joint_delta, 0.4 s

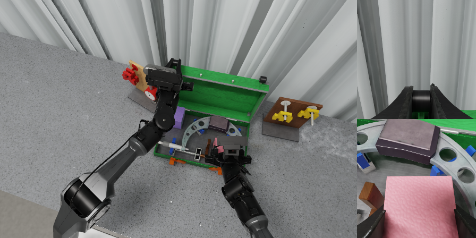R joints 31 108 -79 -34 25 47, 457 -62 54, 68 19 -71, 27 -96 0, 55. L joints -23 123 -110 -72 -27 68, 610 160 250, 100 5 3, 5 -100 0, 18. Camera 156 12 807, 43 13 -89, 29 -96 0

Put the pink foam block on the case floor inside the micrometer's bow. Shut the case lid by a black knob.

R500500501498501505517 L500500500500500500490
